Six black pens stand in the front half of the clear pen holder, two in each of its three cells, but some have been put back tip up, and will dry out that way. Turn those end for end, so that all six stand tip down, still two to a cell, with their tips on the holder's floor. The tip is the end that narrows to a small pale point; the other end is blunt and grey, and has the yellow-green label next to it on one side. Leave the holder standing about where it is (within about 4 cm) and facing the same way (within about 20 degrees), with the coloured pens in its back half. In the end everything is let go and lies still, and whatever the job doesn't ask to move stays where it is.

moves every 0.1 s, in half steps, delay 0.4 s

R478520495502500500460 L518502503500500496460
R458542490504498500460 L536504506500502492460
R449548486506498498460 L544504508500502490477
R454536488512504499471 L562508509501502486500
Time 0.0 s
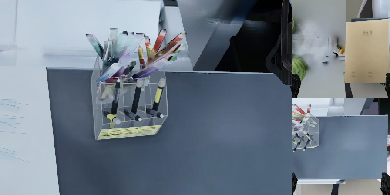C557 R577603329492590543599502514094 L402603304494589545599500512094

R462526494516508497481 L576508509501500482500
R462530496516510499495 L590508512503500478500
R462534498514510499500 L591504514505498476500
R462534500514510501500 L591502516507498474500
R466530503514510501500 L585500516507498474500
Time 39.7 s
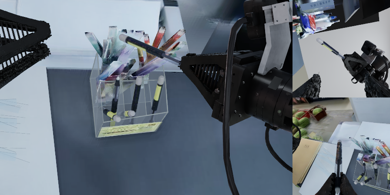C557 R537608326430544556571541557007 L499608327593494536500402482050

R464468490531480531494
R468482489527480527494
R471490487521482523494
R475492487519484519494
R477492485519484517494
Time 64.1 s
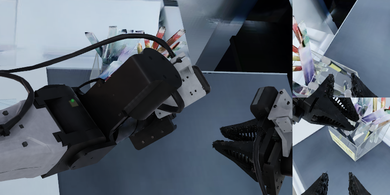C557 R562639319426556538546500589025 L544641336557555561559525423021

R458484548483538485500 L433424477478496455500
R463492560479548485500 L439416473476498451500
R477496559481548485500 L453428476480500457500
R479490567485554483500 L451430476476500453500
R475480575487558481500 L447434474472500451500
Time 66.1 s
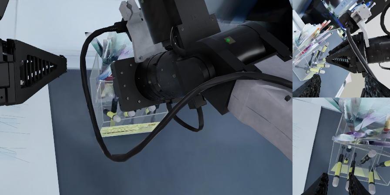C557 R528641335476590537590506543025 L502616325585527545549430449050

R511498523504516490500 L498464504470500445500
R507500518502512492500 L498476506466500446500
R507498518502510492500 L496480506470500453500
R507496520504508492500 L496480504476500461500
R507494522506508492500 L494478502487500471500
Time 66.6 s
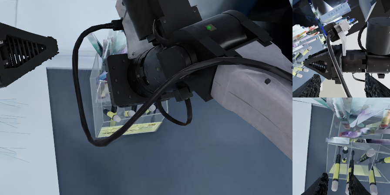C557 R528644337484593534594504533025 L500611326589508545525409466050

R505492524506506494500 L494482502493500482500
R505492524506506494500 L496492500496500490500
R505492524506506492500 L496498502496500494500
R505492524506506494500 L496502502
R505492524506506494500 L496504502
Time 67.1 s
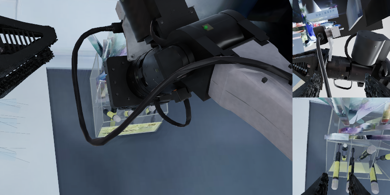C557 R528645336485593533595504532025 L500609327589495545504402481050

R505492524508506494500 L496504502
R505492524508506494500 L496504502
R505492524508506494500 L496506502
R505492524508506494500 L496506502
R505492524506506494500 L496504502
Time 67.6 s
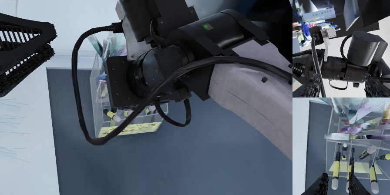C557 R528645336485593532595504532025 L500607327589493545502402482050

R505492524506506494500
R505494520506506494500 L496502502
R507496514504506494500
R507496512504506494500
R505496512504504496500
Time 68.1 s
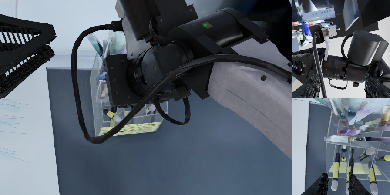C557 R528644337486593533595503531025 L500608327589492545501402482050

R506496510504504496500
R506496510504504496500
R506496510504504496500
R506496510504504496500
R506496510504504496500
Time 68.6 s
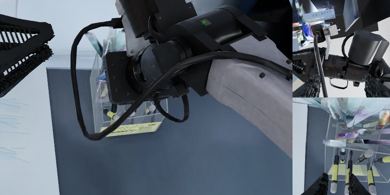C557 R528644337487593534595503531025 L500608327589492546501402482050

R504496510
R502498508
R500500506
hold
hold
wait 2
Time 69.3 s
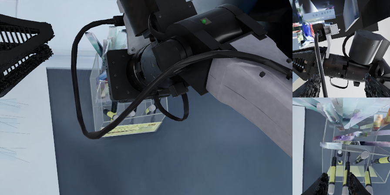C557 R529643338488593536596501529025 L500608327589492546501402482050

R498506510502502500500
R495512516506502498500
R495520522508504498500
R493524524508504498500
R495526520506504498500
R497528514
R500528510504502498500
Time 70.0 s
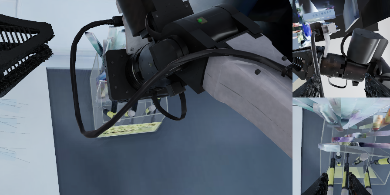C557 R529645339490593536596499528025 L500608327589492546501402482050

R502530508
R502532506502502498500
R502532504502502498500
R502528502
R504524500
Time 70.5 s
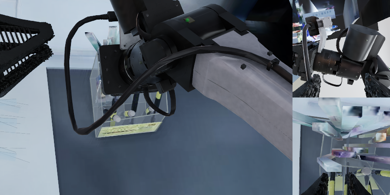C557 R527647343491591540596498527025 L500608327589492546501402482050

R504522498
R504524494498502498500
R506524492
R506522492
R506520492
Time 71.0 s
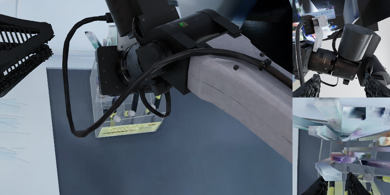C557 R527648345491591542597497526025 L500608327589492546501402482050

R506520492
R506522492
R506522492
R506520492
R506520494
R506520494
R506520492
R506520494
R506520492
R506520492
R506520494
R506520492
R506520492
R506520494
R506520494
R506520492
R506520492
R506520492
R506520492
R506520494
R504516494
R500508498
R500506500
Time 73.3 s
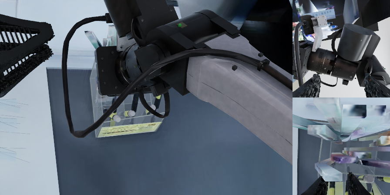C557 R527649345492591542597497525025 L500608327589492546501402482050

R500506500
R502506500
R502506498
R502506498
R502506498
